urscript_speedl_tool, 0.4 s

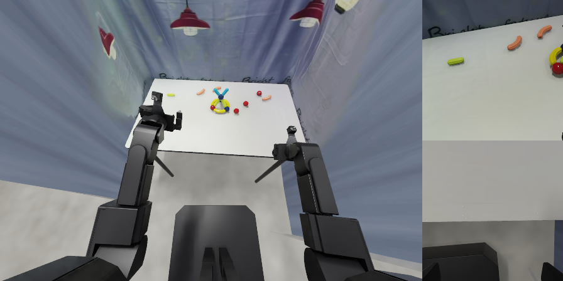R 319 571 257, 3 93 37, 100 0 -8, 65. L -177 405 369, 6 38 92, 98 15 -13, 99. Base. Camera 672, 0 87 50, 100 1 0

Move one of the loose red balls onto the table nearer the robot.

speedl(in_tool([0.000, 0.000, 0.000, 0.00, 0.00, 0.00]), a=5) # right
rq_move(89) # right
speedl(in_tool([0.000, 0.000, 0.000, 0.00, 0.00, 0.00]), a=5) # left
rq_move(2) # left
set_base([0.051, -0.007, 0.030])
